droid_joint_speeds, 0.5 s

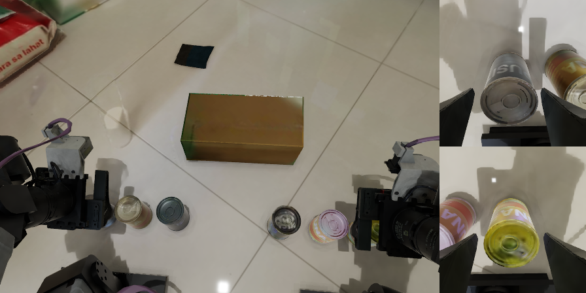R joints -14 42 27 -50 -6 -13, 146 -257 68, 44 0 -90, 0 -100 0, 76. L joints 32 49 29 -50 14 29, 143 291 65, 41 -3 -91, 0 -100 3, 76. Camera 50 4 577, 44 7 -90, 8 -100 -4

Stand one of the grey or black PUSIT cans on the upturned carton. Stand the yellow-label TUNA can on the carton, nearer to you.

[0.00, 0.00, 0.00, 0.00, 0.00, 0.00, 0.13, -0.01, 0.00, 0.00, 0.00, 0.00, -0.01, 0.13]
